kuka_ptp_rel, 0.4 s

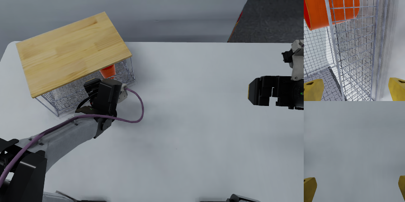R joints -14 77 99 -82 -6 -10, 278 -299 323, 50 -2 -87, -3 -100 0, 94. L joints -21 94 47 -1 -39 57, 394 212 102, 71 41 -58, -52 -26 -82, 74. Camera 51 -1 730, 45 1 -90, 1 -100 -1

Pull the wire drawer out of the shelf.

L: PTP_REL {A1 4.24, A2 6.54, A3 3.74, A4 -3.08, A5 5.97, A6 0.22}
L: GRIP(73.9)
